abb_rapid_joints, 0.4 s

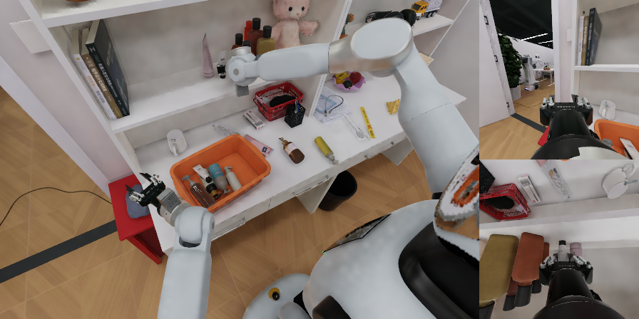R joints 46 81 -106 60 -29 0 -41, 855 -170 393, 86 -20 -47, 23 97 0, 31. L joints 59 -51 -5 -113 -49 17 -58, 614 323 265, 93 33 -18, 34 -94 0, 56. Camera 86 246 895, 51 -33 -79, -55 -84 0
T_ROB_R: MoveAbsJ [46.3,81.2,-106.5,59.8,-28.8,0.2,-41.4], vmax, fine, tool0;
T_ROB_R: g_MoveTo 31.1;
T_ROB_L: MoveAbsJ [58.8,-51.0,-5.2,-112.6,-48.7,16.9,-57.7], vmax, fine, tool0;
T_ROB_L: g_MoveTo 56.1;

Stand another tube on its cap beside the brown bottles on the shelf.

T_ROB_R: MoveAbsJ [46.2,80.8,-106.5,60.3,-28.8,-0.1,-41.1], vmax, fine, tool0;
T_ROB_R: g_MoveTo 47.2;
T_ROB_L: g_MoveTo 56.2;
